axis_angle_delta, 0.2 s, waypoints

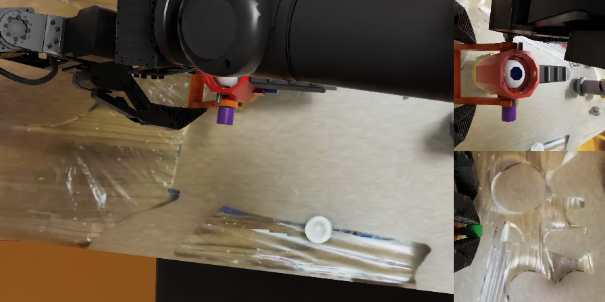R 367 -2 77, 25 -4 -97, -11 -99 1, 16. L 308 34 29, -7 -69 -72, -100 10 0, 78. Camera 146 -210 901, 8 25 -96, 2 -97 -25

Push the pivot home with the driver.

right position: -0.7 0.0 -0.1; rotation: -0.12 0.19 0.98 0.7; gripper: 0.0
left position: 0.0 0.0 0.0; rotation: 0.43 -0.57 0.71 0.1; gripper: 3.7
